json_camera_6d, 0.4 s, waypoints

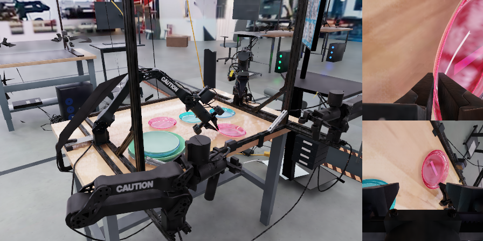R 337 -154 1458, -12 95 -30, -11 -31 -94, 80. L 181 44 1325, 65 63 42, 74 -66 -14, 4. Camera 611, 0 -91 -41
{"right": {"position": [0.337, -0.154, 1.458], "rotation": [0.987, 0.076, -0.144, -0.113, -0.312, -0.943], "gripper": 0.080}, "left": {"position": [0.181, 0.044, 1.325], "rotation": [-0.194, -0.400, 0.896, 0.738, -0.661, -0.135], "gripper": 0.004}}

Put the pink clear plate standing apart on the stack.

{"right": {"position": [0.337, -0.154, 1.458], "rotation": [0.987, 0.077, -0.143, -0.113, -0.312, -0.943], "gripper": 0.080}, "left": {"position": [0.155, -0.014, 1.298], "rotation": [-0.146, -0.407, 0.902, 0.700, -0.687, -0.197], "gripper": 0.000}}
